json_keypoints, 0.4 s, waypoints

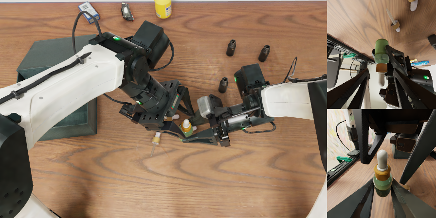R 247 -13 97, -22 94 -24, 97 23 -1, 32. L 247 -8 144, -22 -61 -76, 95 -32 -1, 53. Camera 6 -4 711, 44 7 -90, 5 -100 -5
{"right": {"points": [273.6, -126.7, 126.6, 221.5, -19.3, 97.7, 272.6, -7.5, 97.2]}, "left": {"points": [273.0, 65.4, 235.4, 281.1, -19.6, 143.5, 212.2, 4.0, 144.4]}}

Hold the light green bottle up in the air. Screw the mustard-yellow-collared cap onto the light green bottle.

{"right": {"points": [273.6, -126.7, 126.6, 228.1, -17.8, 97.7, 266.1, -9.0, 97.3]}, "left": {"points": [279.4, 85.6, 288.3, 292.1, 0.2, 197.3, 223.6, 26.0, 193.0]}}
